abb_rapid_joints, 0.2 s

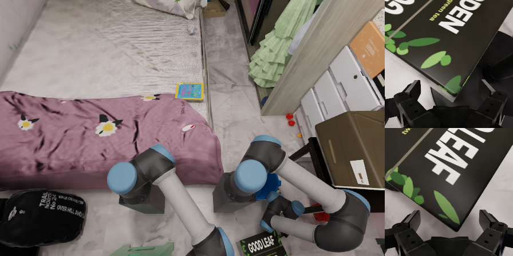R joints 55 10 105 -206 -120 94, -197 -545 113, -42 28 -86, 63 78 -5, 85. L joints -324 11 46 -140 -57 -109, -420 -375 120, 39 -38 -84, -63 -77 6, 85. Camera -188 -16 1557, 47 -1 -88, -2 -100 0
T_ROB_R: MoveAbsJ [54.8,10.0,105.3,-206.1,-120.4,94.2], vmax, fine, tool0;
T_ROB_R: g_MoveTo 84.9;
T_ROB_L: MoveAbsJ [-324.5,11.4,45.9,-140.4,-57.2,-108.5], vmax, fine, tool0;
T_ROB_L: g_MoveTo 85.0;

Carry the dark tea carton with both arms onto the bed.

T_ROB_R: g_MoveTo 82.5;
T_ROB_L: g_MoveTo 82.5;
